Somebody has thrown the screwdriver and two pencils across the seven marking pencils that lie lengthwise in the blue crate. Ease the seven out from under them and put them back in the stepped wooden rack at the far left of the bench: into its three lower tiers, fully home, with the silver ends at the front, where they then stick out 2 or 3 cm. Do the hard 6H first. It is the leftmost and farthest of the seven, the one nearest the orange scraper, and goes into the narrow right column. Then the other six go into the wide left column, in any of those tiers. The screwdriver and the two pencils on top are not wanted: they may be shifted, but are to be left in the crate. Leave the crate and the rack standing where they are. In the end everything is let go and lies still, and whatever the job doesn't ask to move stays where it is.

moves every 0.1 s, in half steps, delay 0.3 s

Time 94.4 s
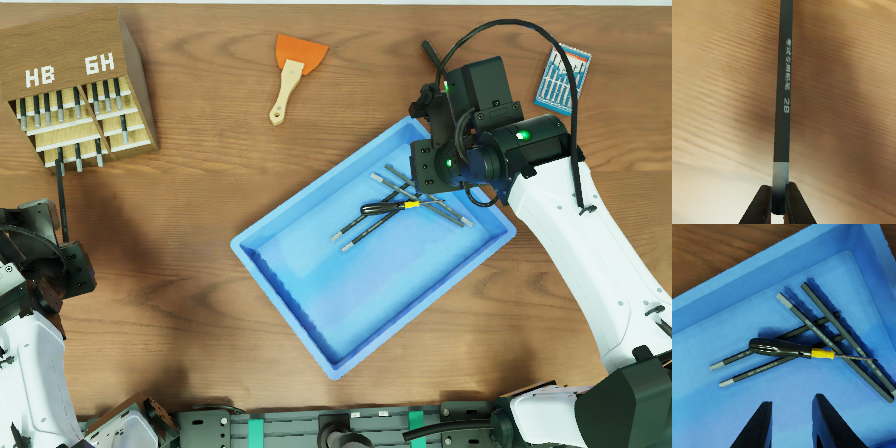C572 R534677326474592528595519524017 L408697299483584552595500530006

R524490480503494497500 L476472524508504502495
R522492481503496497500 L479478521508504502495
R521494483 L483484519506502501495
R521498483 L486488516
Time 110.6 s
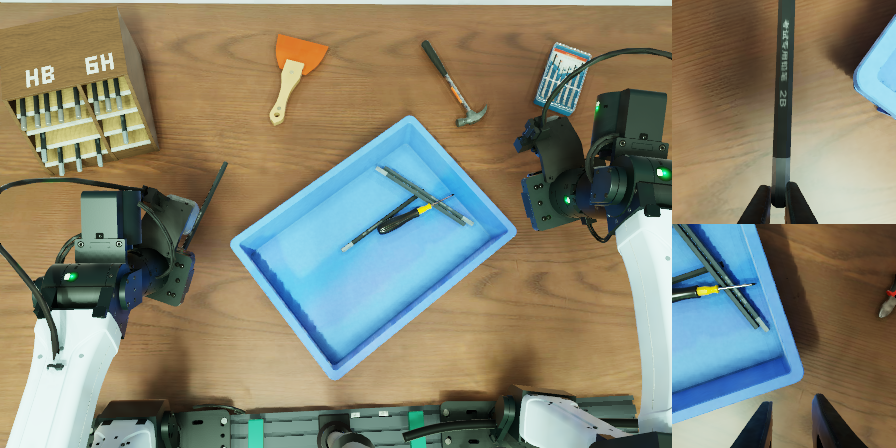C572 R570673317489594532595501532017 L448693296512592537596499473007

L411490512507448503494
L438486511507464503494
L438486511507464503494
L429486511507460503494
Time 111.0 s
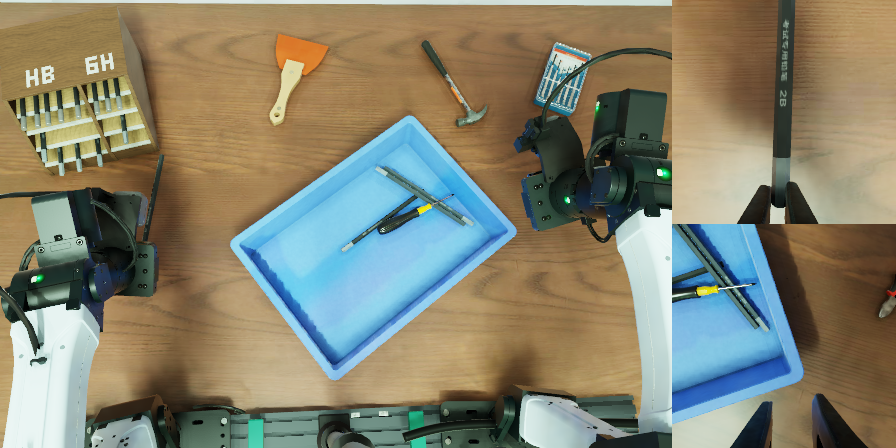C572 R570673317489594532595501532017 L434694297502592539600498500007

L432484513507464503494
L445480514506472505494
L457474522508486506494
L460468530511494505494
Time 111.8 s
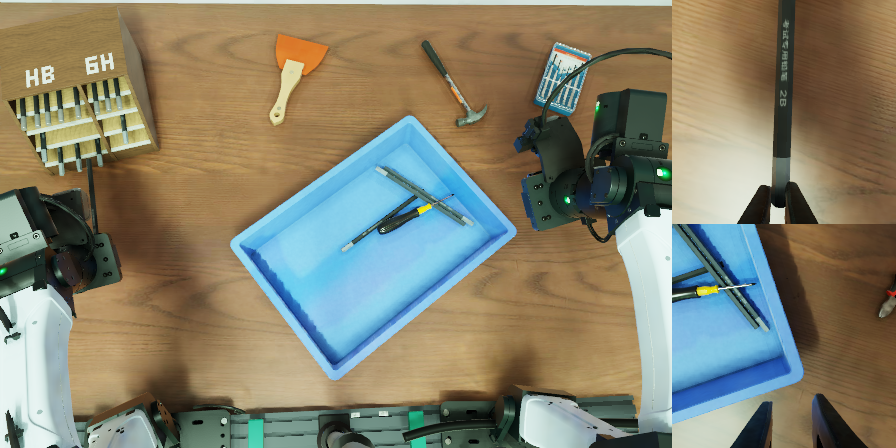C572 R570673317489594532595501532017 L419696298491593536596498528007

L473468530511504505494
L475468526511504505494
L474468528513504506494
L472468527513502506494
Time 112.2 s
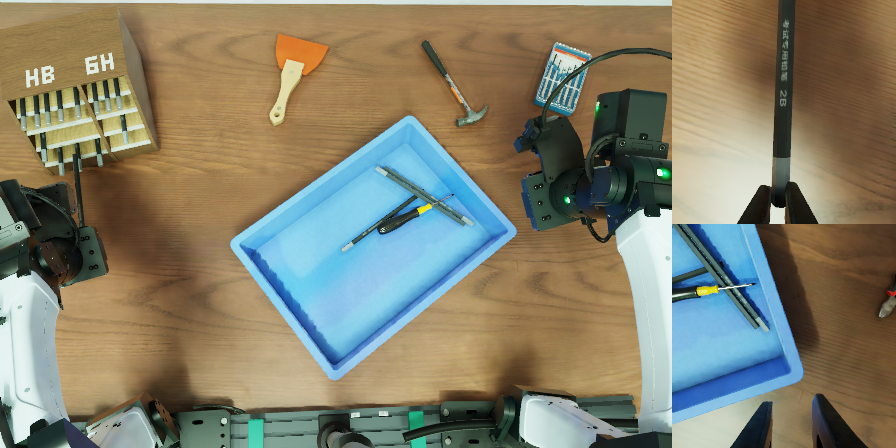C572 R570673317489594532595501532017 L415696300490593536596499529007

L478468525511502505494
L481474522509502504494
L482478520507502503494
L481484518505500502494
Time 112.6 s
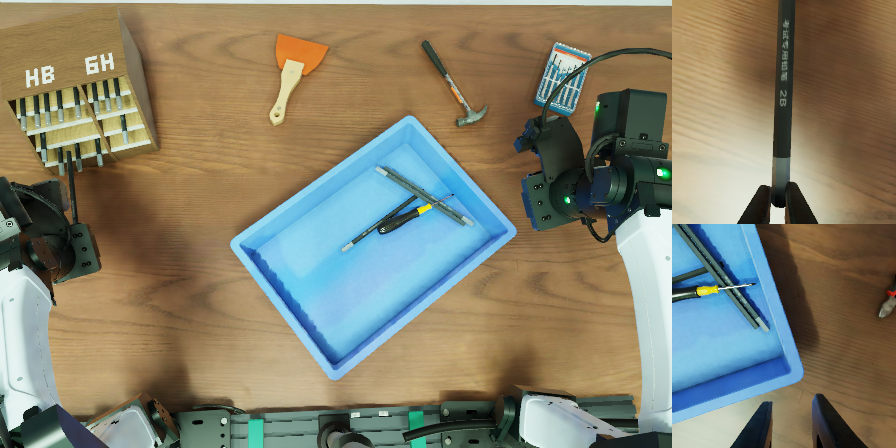C572 R570673317489594532595501532017 L412696301490593536596499529007

L483478519507502503494
L485474519509502504494
L486468522511502505494
L486468522511502505494
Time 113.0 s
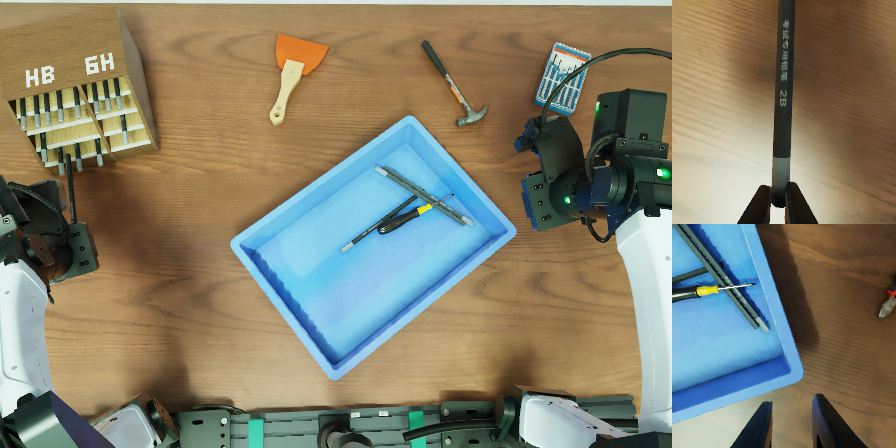C572 R570673317489594532595501532017 L411698301491593534596499529007

L486470520511502505494
L487470518511502505494
L491476516509502504494
L495482511505502502494
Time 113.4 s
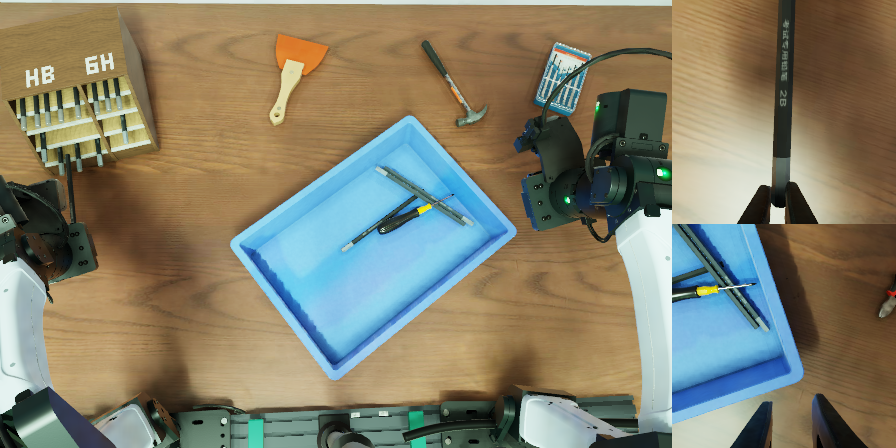C572 R570673317489594532595501532017 L411698302490593535596499529007

L498488505
L499492502
hold
hold
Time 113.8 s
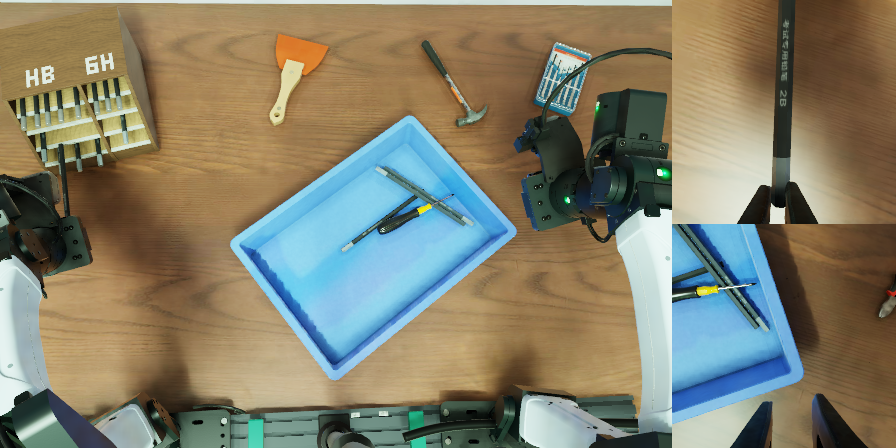C572 R570673317489594532595501532017 L410695304489592538596499528007

hold
hold
hold
hold
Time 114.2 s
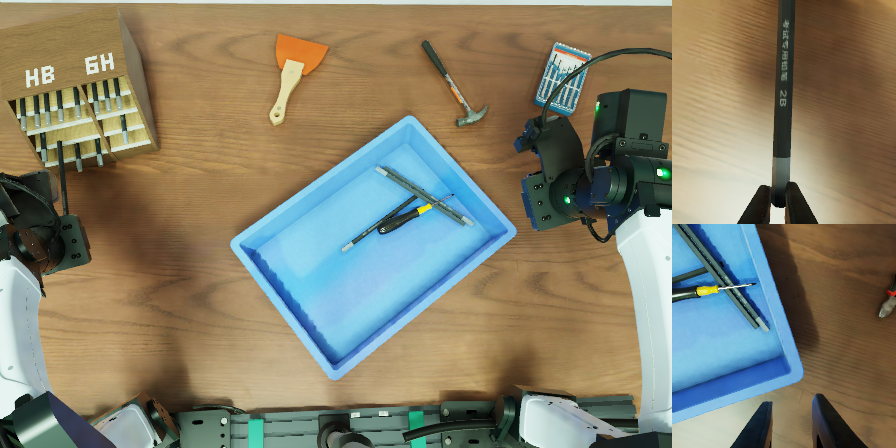C572 R570673317489594532595501532017 L409694304489592538596500528007

L498504508497496501494
L495506515496494500494
L493514521492494498494
L493528521488494497494
L494526522488496497494
L493520525490496498494
L487514538495496502494
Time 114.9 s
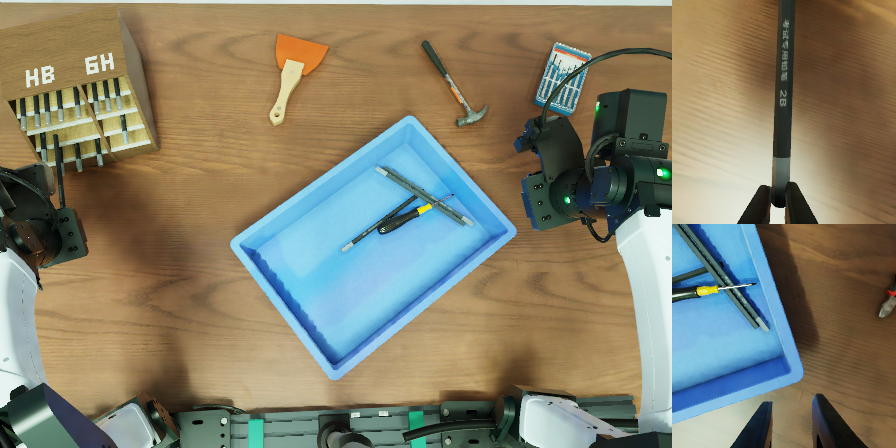C572 R570673317489594532595501532017 L408694306489592538596499529007

L486516544497496503494
L485520552497496503494
L482522558497494503494
L480524563498494504494
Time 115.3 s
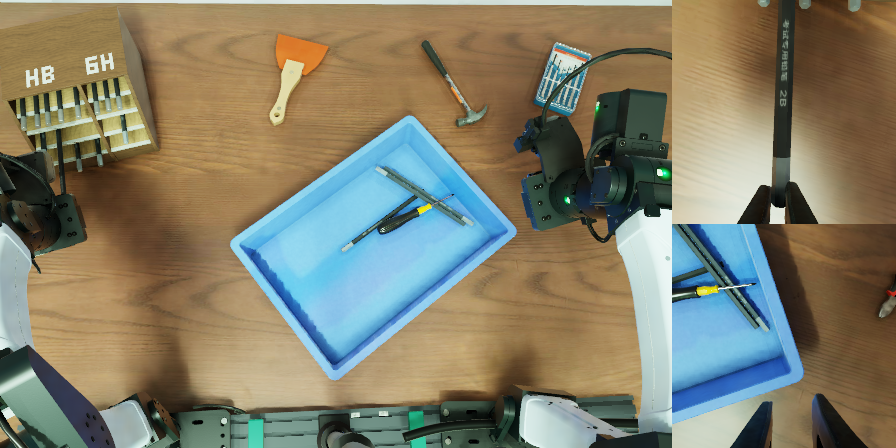C572 R570673317489594532595501532017 L407695312491593536596498529007

L482526564498494504494
L482526562497494503494
L482526562497496503494
L482526564497496503494
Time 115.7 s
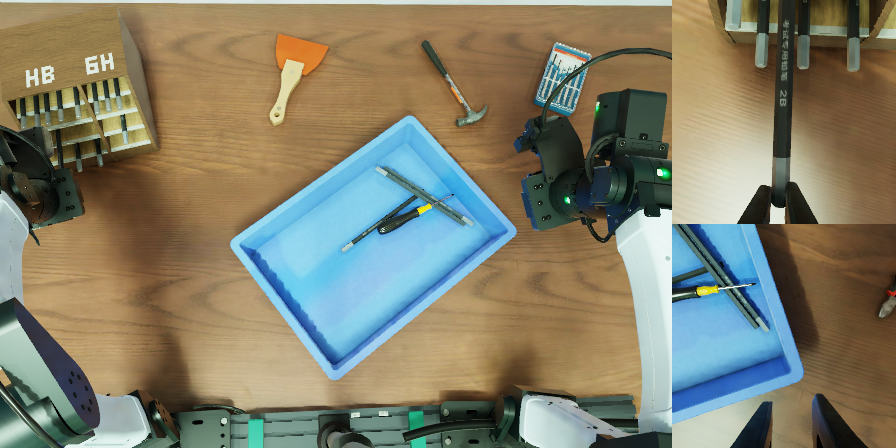C572 R570673317489594532595501532017 L404697322490592538596499529007

L482526562495496502494
L487524553495496502494
L491524540493496501494
L495526524493494501494
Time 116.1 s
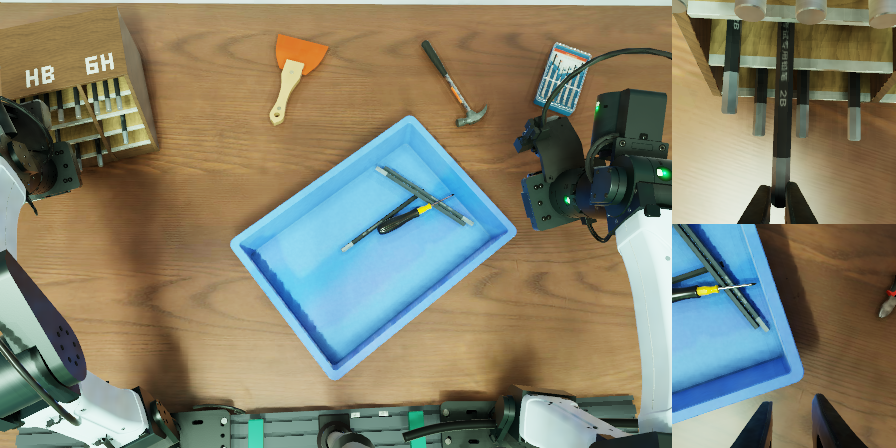C572 R570673317489594532595501532017 L401698333489592539596499529007

L496526518493494501494
L498524510494498499494
L498522504
L501522503494500499514
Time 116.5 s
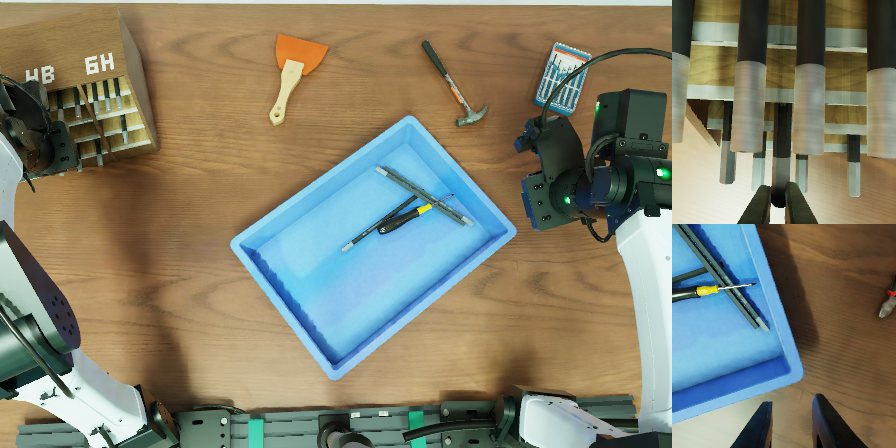C572 R570673317489594532595501532017 L398699340489591539596499529007

L501522503496500500511
L504522502496500500508
L504524500
L503522499
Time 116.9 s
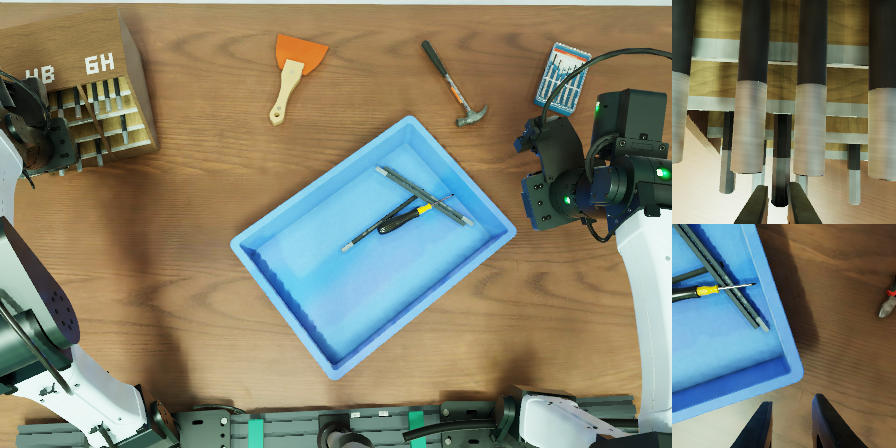C572 R570673317489594532595501532017 L398699341489591539596499529013

L501516498
L504508491
L508504482496500500500
L513498466
